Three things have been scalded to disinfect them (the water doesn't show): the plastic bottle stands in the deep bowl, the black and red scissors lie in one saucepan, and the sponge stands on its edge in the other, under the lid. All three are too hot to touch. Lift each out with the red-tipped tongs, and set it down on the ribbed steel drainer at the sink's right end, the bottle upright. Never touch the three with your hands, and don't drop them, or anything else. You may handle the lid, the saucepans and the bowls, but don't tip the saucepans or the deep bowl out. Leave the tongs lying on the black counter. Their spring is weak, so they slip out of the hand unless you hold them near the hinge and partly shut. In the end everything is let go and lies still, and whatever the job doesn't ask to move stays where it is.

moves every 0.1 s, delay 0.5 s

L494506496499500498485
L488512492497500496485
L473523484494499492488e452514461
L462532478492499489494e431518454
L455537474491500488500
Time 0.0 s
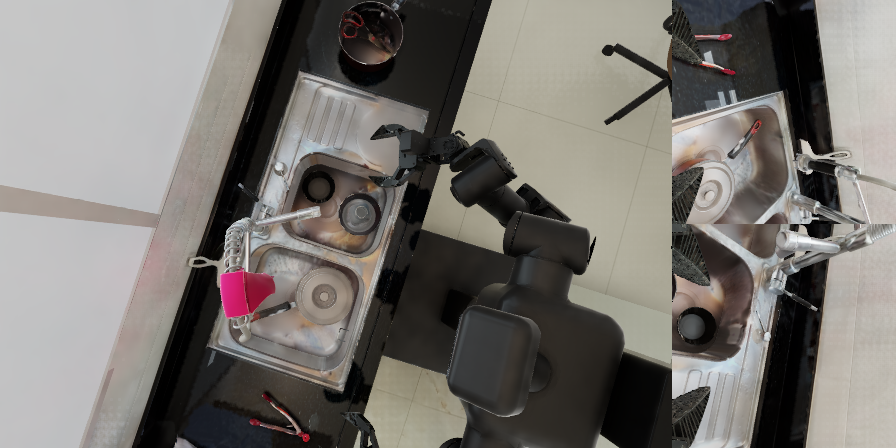C587 R514783308420560504506501600095e622770261 L489782141432558545554499584095e614743109

L452538475491500487500
L456539476490499484500
L462537479488499482500
L472531484489499483500
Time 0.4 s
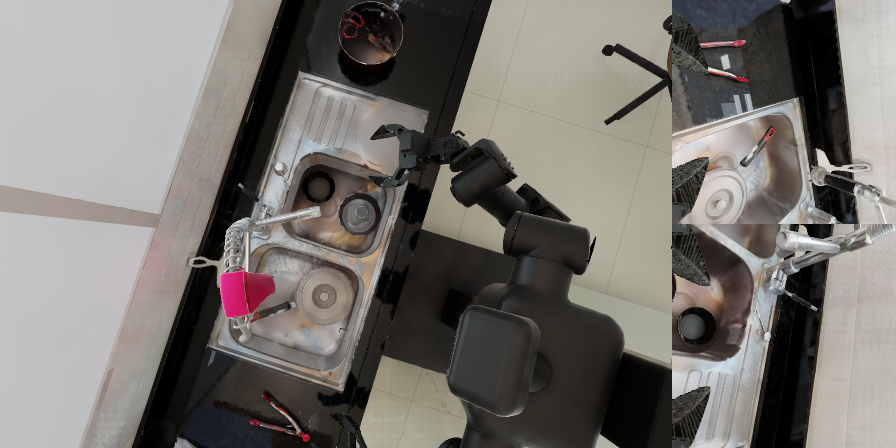C587 R514783308420560504506501600095e622770261 L481792134439569539552499585081e599747099

L479524489490499485500
L486517494493500489500
L489509497495500494500e469488498
L496504498498500497500e486491497
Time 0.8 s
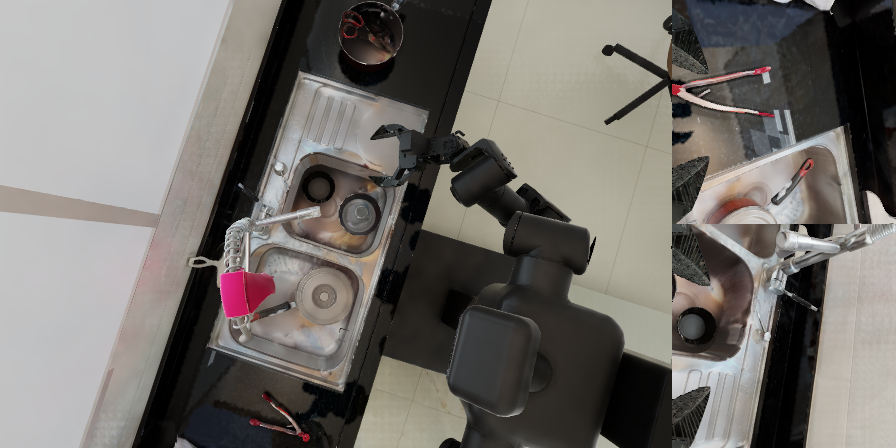C587 R514783308420560504506501600095e622770261 L465810123458587526550498586081e567750089

L497500496
hold
hold
hold
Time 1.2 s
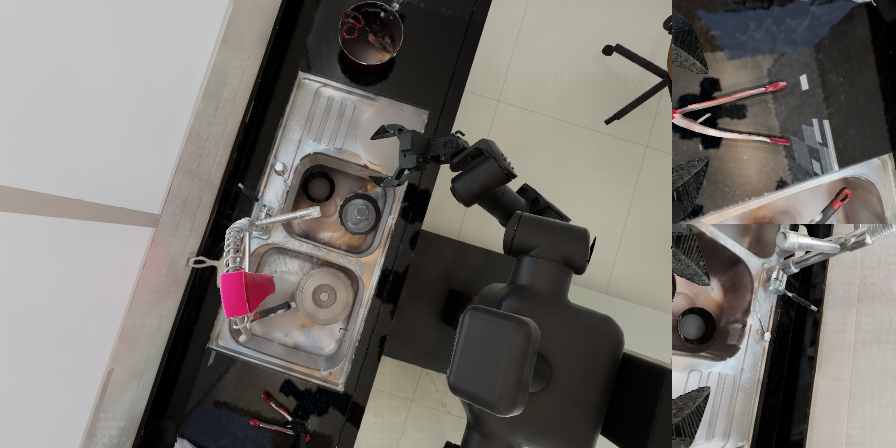C587 R514783308420560504506501600095e622770261 L460818120473595516550499587081e547748088

L494507505
L488514510
L484523513
L482528515
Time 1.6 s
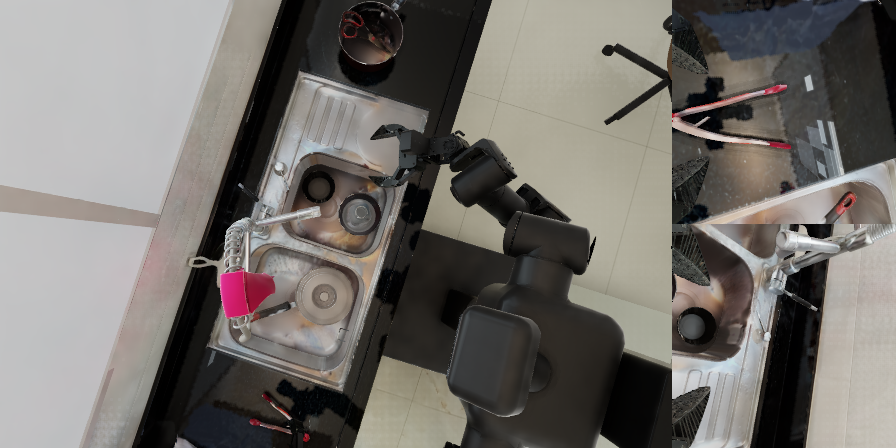C587 R514783308420560504506501600095e622770261 L459818119473595516549499587081e544747088

L488524510
L494517506e493497501
L498508501499500500460e496494497
L500503497499500500460
L499500499500500500460
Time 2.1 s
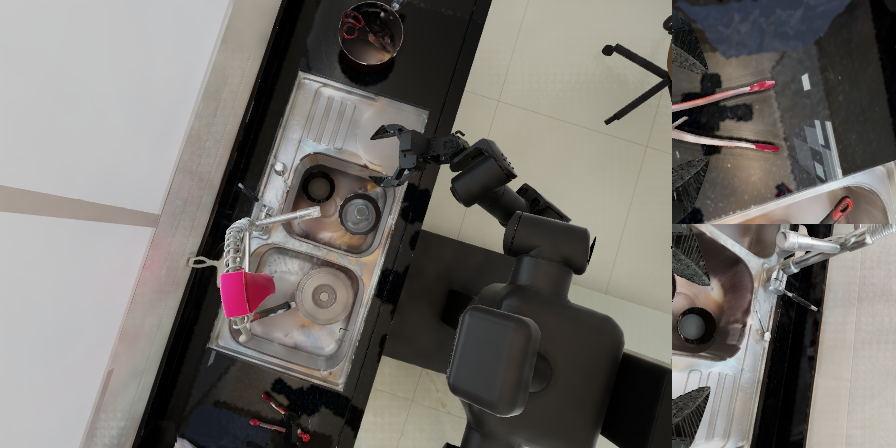C587 R514783308420560504506501600095e622770261 L454824123473595516550500587081e540748091

L500500499500500500460
L501500499499500500460
L500500499499500500467
L500500499500500500482
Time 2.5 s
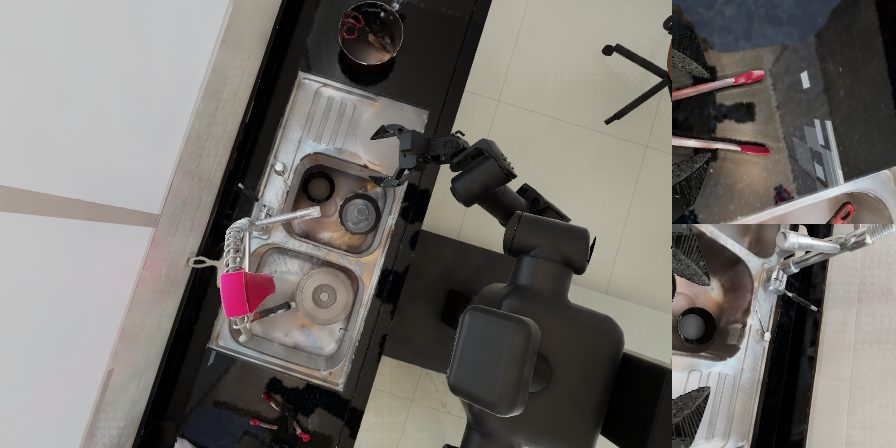C587 R514783308420560504506501600095e622770261 L452830125473595516550500587056e537748092

L500500500500500500484
L500500500500500500484
L500500500500500500484
hold
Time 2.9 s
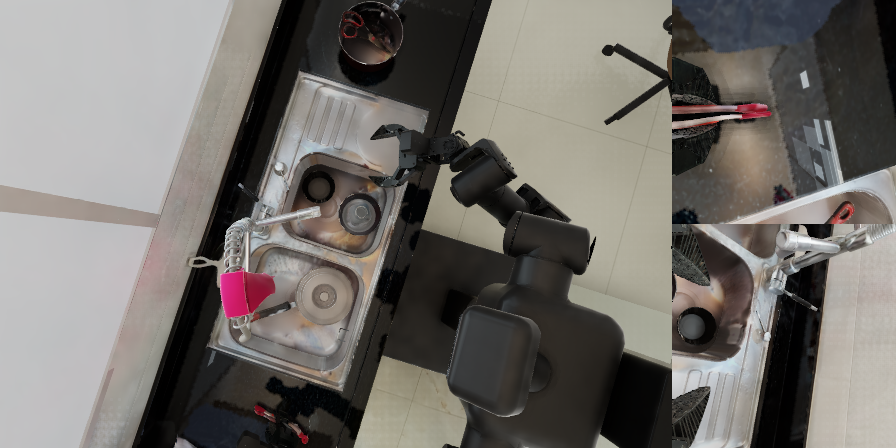C587 R514783308420560504506501600095e622770261 L452830125473595516550500587017e537748092

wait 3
R503496498498495499461 L500491502502500499490
R506493497497491499461 L501482504504499498490
R513484498495482497466 L502472511506497498490
R518477493491473495481 L503467519508494497490
R520470494492470492495 L505478526508492497490e495504506
R519468488492468491500 L504489527507490498490e498504505
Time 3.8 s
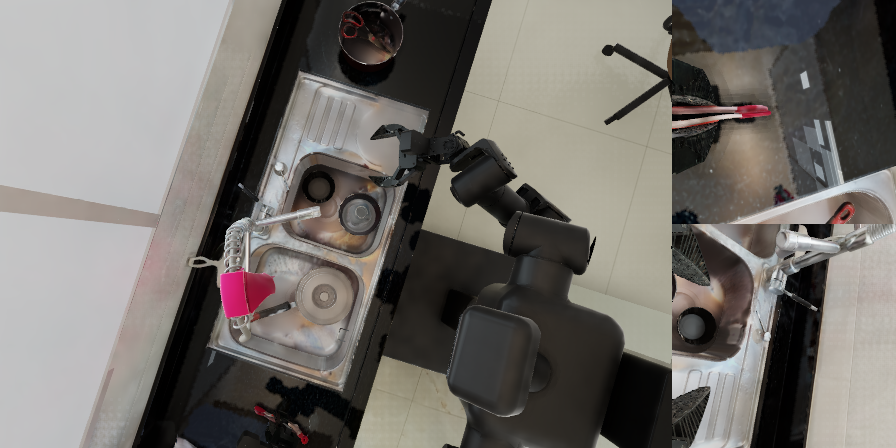C587 R514783307420561502504502600093e623769262 L452830125474595516550499587017e537748092

R515466475494467490500 L508497526506489498490
R511467467495467489500e485448567 L509499528507488497490
R503474451499469491500e478453555 L513500535509486496490e511523520
R499483446504474494500 L515502538509483495490e517521515
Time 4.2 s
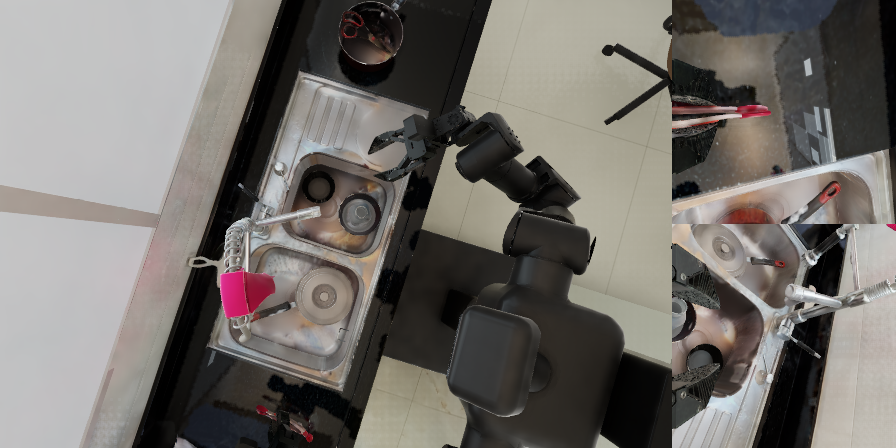C587 R521775300431563464468518593057e624761283 L455819133478595524543488589017e536749094

R492495437507480499500 L520504547510477493490
R485505436510485504500 L525507553510473491490
R481515436512489508500e461504504 L529509558511470490490e544530531
R479520438513492510500e459509498 L527507556510467490490e547528537
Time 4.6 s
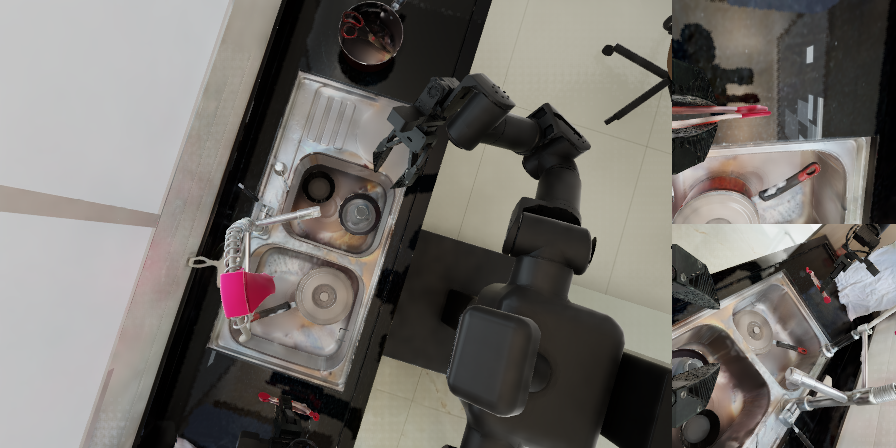C587 R526763287461565435436532570057e619748305 L458818143477593528529479593017e537754098

R481524445513494511500 L527506556510466490490
R480525450512495512500 L527506558511466490490
R485523459510497509500 L525504556511468490490e541513554
R488520465508497507500 L523503553510470490490e534505548
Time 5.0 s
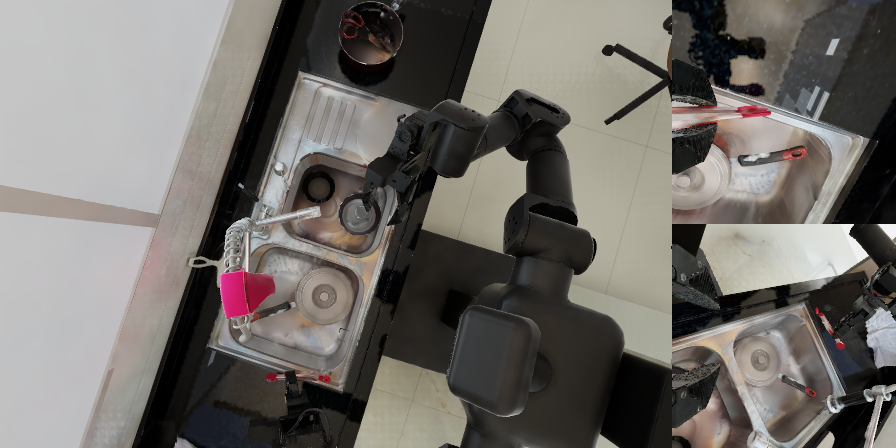C587 R522764263477573435421525556057e606743314 L464819161474591531491465593017e548765109

R486524467509498508500 L519503543507477493490
R484529465510499509500 L518502539507481494490
R482537460511498509500e462503487 L511501525505488496490e503500503
R476543458512497510500e459507480 L508500518503494498490e498500497
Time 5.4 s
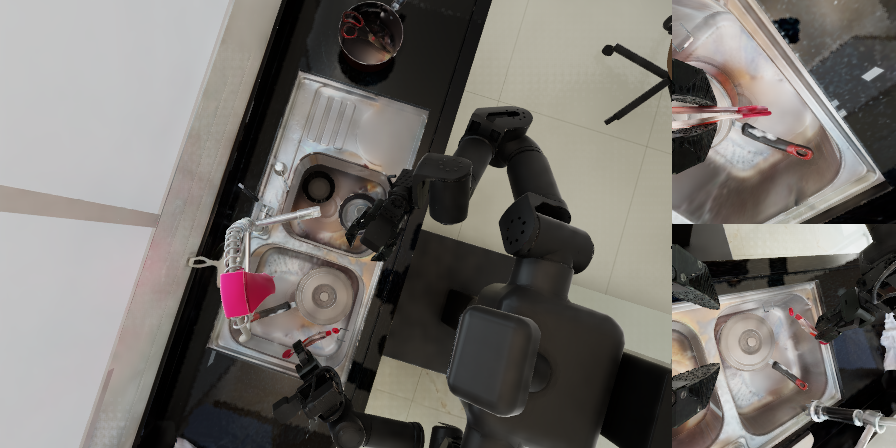C587 R513775244468580448416502554057e592747311 L473822182471591529443459571017e566775129

R473546460511495510500 L503500507
R478547460508493508500 L501499504
R482540472505494506500 L499499501e489500485
R487532478503495504500 L499499501e486500480
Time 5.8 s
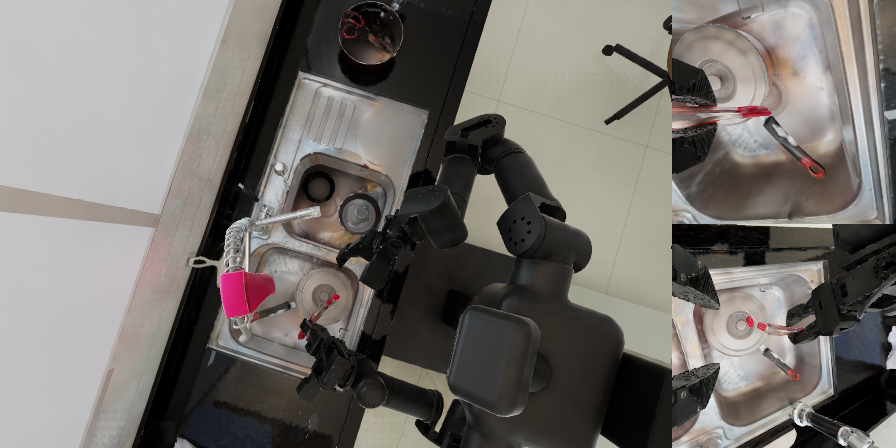C587 R505788229456581460417481552057e581751306 L480824198471591528418461541017e575776142

R490522488502497502500 L498498501
R494514491501497501500 L500498502
R496506497 Le490499486
R499502499 Le489499485
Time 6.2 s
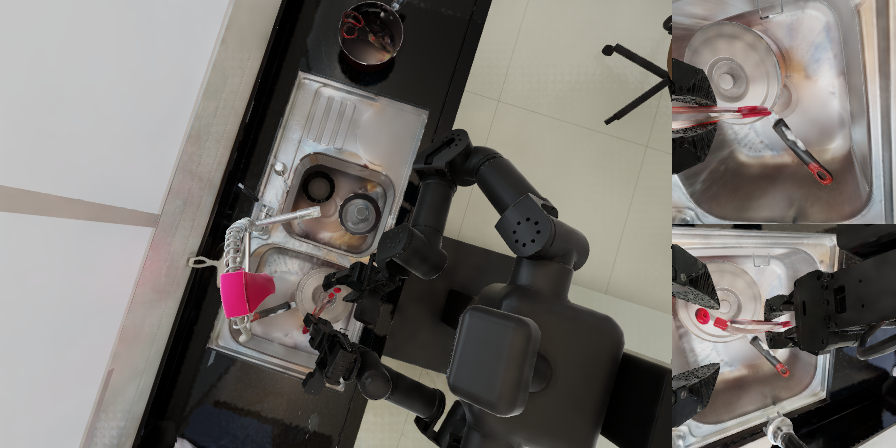C587 R495803216449579466417465544057e570753300 L481824200471591528416461539017e575776141

hold
hold
hold
hold
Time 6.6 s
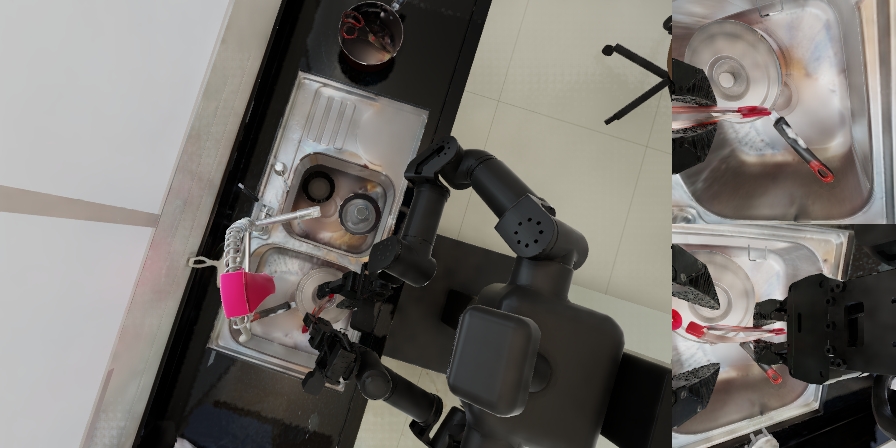C587 R491811211447578465417461539057e567753298 L481824200470591528417461539017e572776137

hold
hold
hold
hold
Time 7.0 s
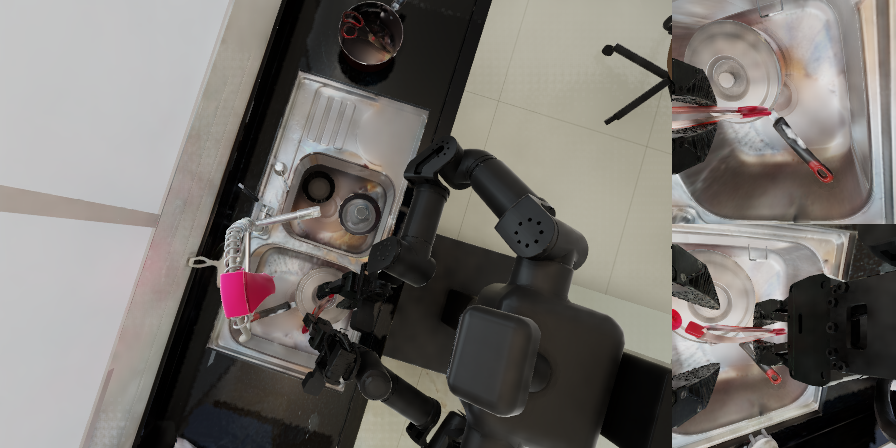C587 R491811211447578465417461539057e567753298 L481824200470591528417461539017e571776134

hold
R496506497
R493512494
R489520492
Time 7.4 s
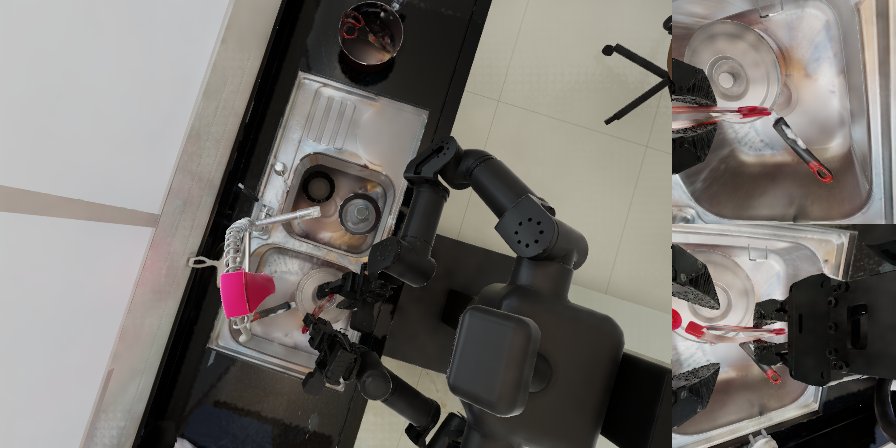C587 R491811211447578465417461539057e567753297 L481824200470591528417461539017e570775134

R487523490
R490519493
R494511494
R497505497500500500460
R499501499500500500460
R500500500500500500460
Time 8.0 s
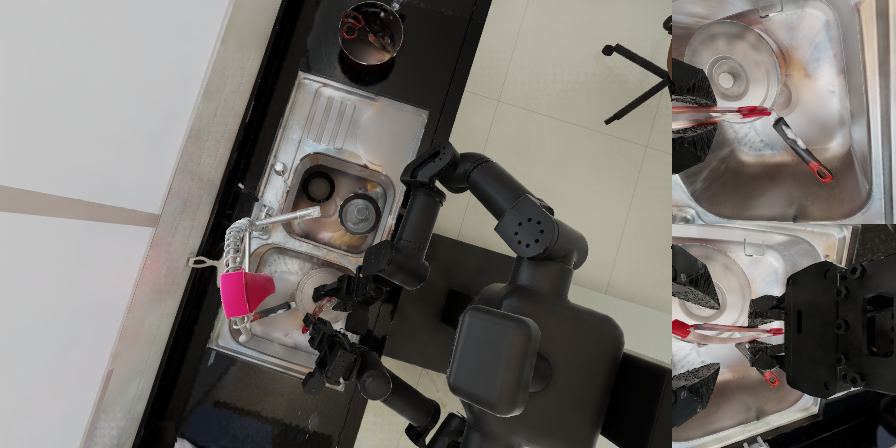C587 R487818208447578465417461539057e565754295 L481824200470591528417461539017e570775134

R500500500500500500470
R500500500500500500480
R500500500500500500480
R500500500500500500480
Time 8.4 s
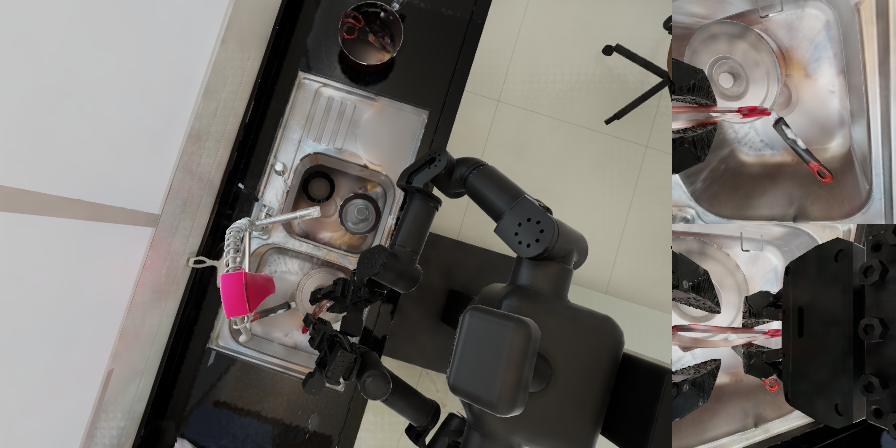C587 R486821206448578465416461539030e564755292 L481824200470591528417461539017e570775134

hold
hold
hold
hold
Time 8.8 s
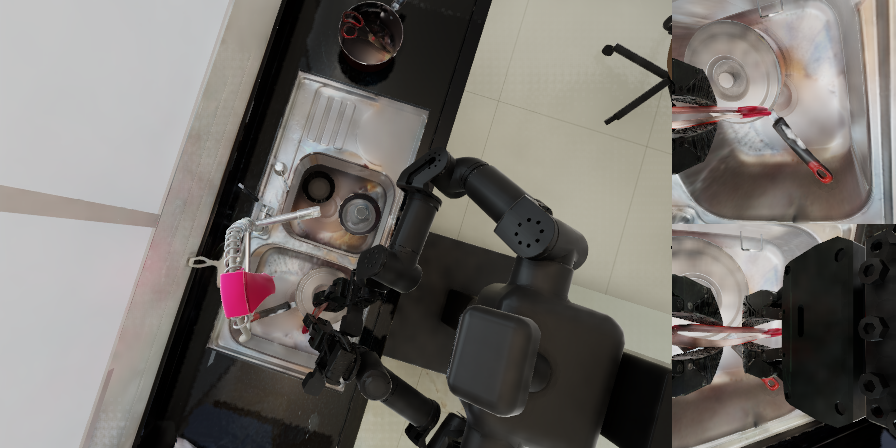C587 R485821206447578465417461539021e564755292 L481824200470591528417461539017e570775134

L500500500500500500534
L500500500500500500534
L500500500500500500529
L500501500500500500513
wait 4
L499494492
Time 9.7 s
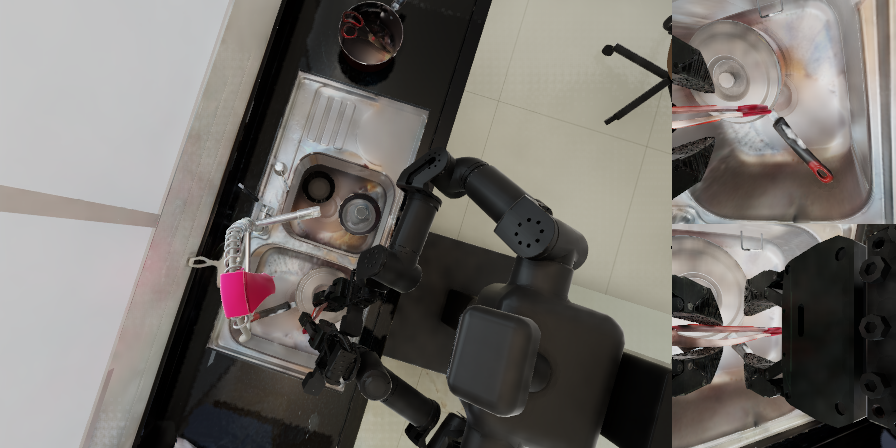C587 R485821206447578465417461539021e564755292 L481824200470591528417461539049e570775133

L498489484
L496483472498503502500e488492463
L497480466497508503500e484487450
R504499509499500499517 L500490478493520508500
R508499518498500498517 L503501492491528512500
R515497541496501497514 L507508498489532513500
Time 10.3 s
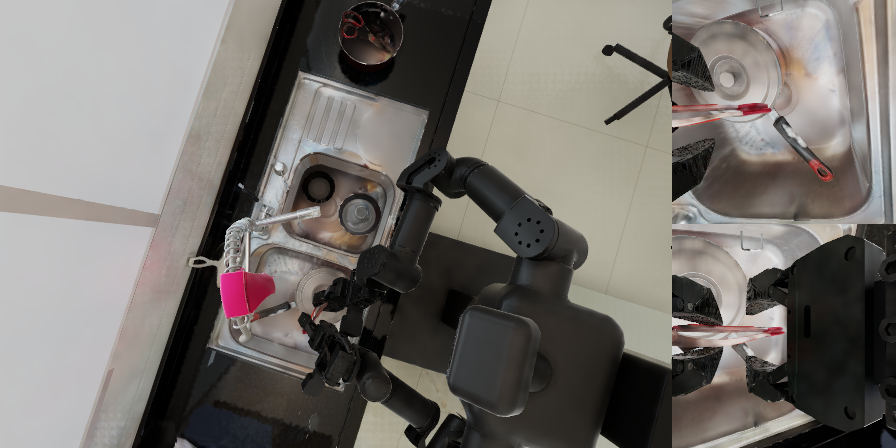C587 R485821206447578465417461539021e564755293 L480821198470591529417460540050e569774129

R523496556494501495507 L508510499489534514500
R527497570494502494500 L507509500489536514500
R528496573494502494500 L506509499488536515500
R530497575494502493500 L504508499488536515500
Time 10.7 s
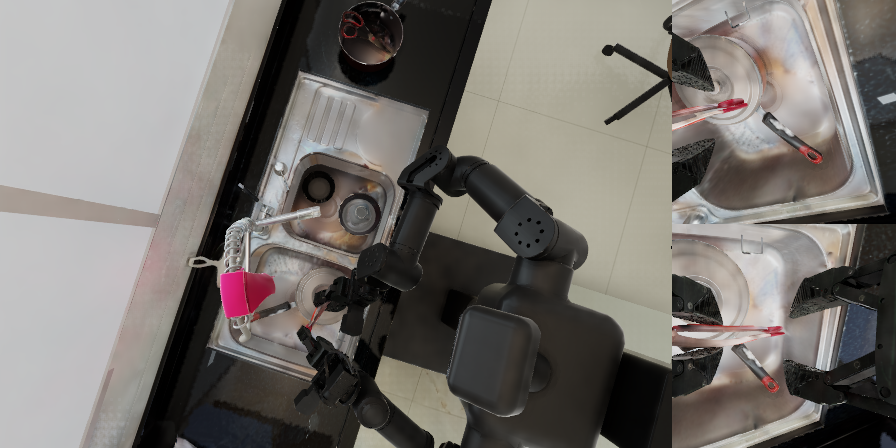C587 R487821209449578464416463539030e568753297 L480817191468590530435456562050e562769113

R530498575495501493500e552457529 L506508500489536514500
R529502576496502494500e546460520 L503507500489535515500
R530506575495502494500 L504507500489534515500
R532512574496502493500 L506511506491531513500
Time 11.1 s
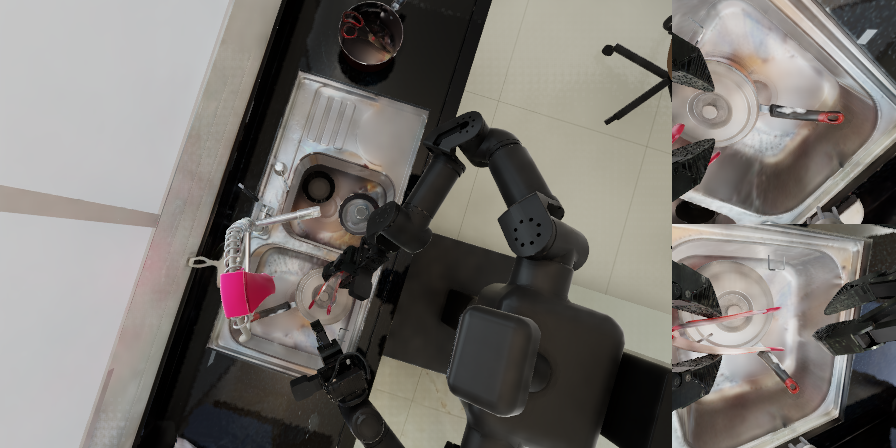C587 R497818230455577454413475542037e583742313 L483820191465587534485459590050e553760099

R531514575497502494500 L506516510491529512500
R530515569497501495500 L509528520493523509500e492514519
R528517567497501495500 L510537528495519507500e497523527
R524516554498502495500 L513537530497514504500
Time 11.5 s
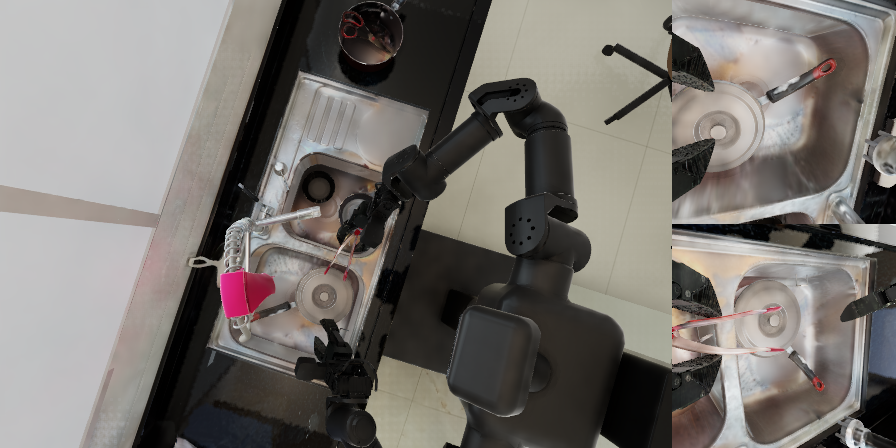C587 R509817256462574445411487544037e600726323 L486824192465586538540477589050e543753094

R520514544499502496500 L511533526497510503500
R513508527 L507523519498507502500
R508506519 L505514513499505501500
R504502506 L500506506
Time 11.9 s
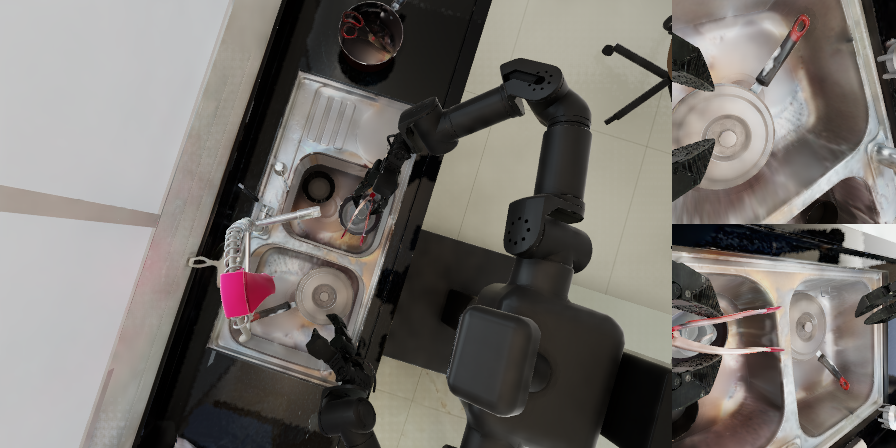C587 R520821282467573440410496544037e607718325 L488835198466585541571495570050e537755099

R502502503 L500501504
L500500502
hold
hold
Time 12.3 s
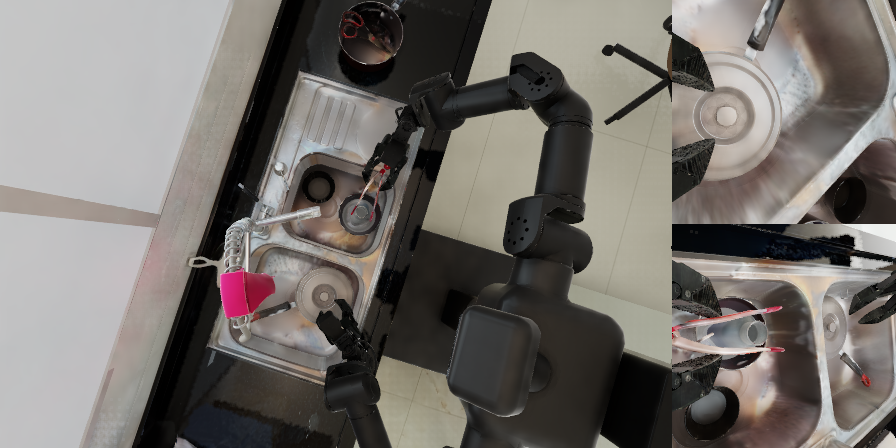C587 R525824295469573440411499545037e607718325 L491845205468585542579500561050e537760106

hold
R498505502
R496510503
R496517502
R497521501
R499517500
R500512499
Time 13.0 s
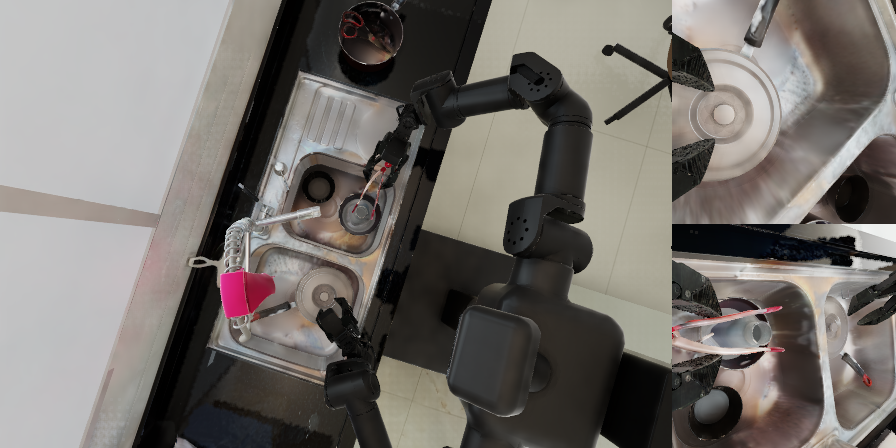C587 R526825296469574440411500546037e607720325 L491845206468585542579500561050e536761107

R500505500499500500463
R500502500499500500463
R500501500500500500469
R500500500500500500469
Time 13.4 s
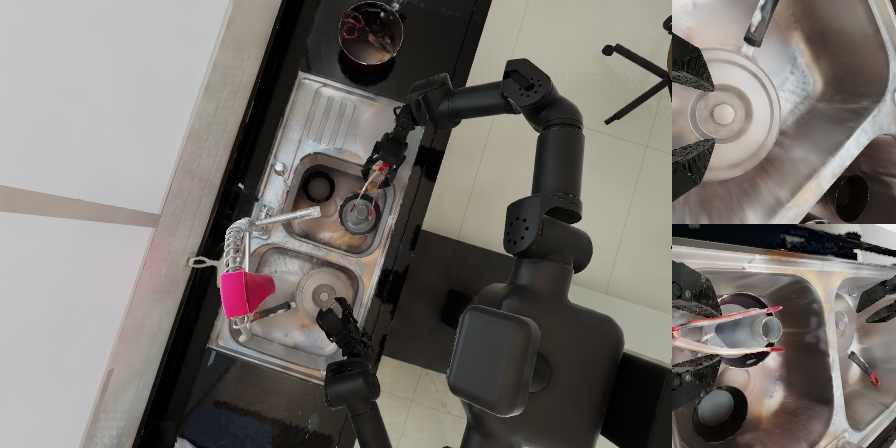C587 R525832296469573440411500546037e605725324 L491845206468585542579500561050e536761107

R500500500500500500469
hold
hold
hold
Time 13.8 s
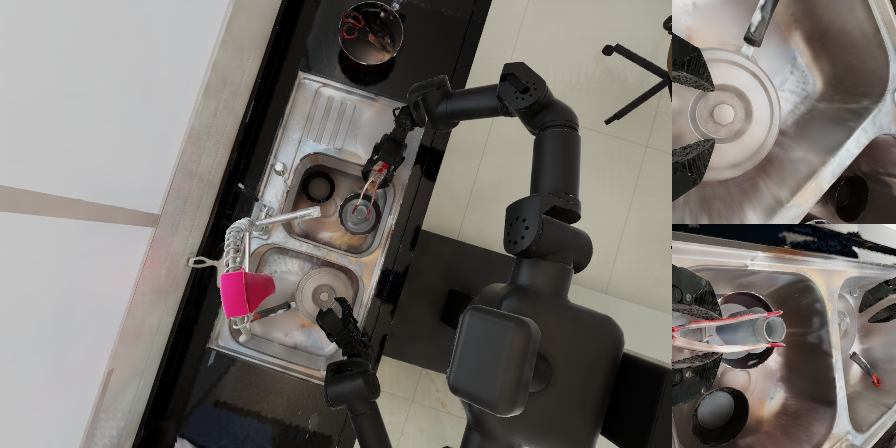C587 R525834296469573439411500546032e604726323 L491845206468585542579500561050e536761107

hold
R500491500
R500482500
R499461502
R497444503
R496432504
R497429504
R497430505
R496431506
